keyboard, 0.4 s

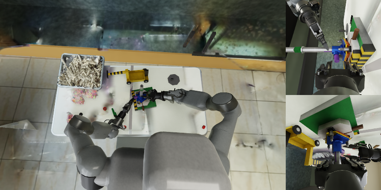R 11 1251 417, -84 50 22, -26 0 -97, 22. L -57 1293 392, 54 3 84, -2 100 -2, 42. Camera 1388, 1 95 31, 100 -1 0

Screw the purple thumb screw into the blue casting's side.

R> a2 f1 s2 e3 x22 L> a2 r12 w4 k27 q1 l4
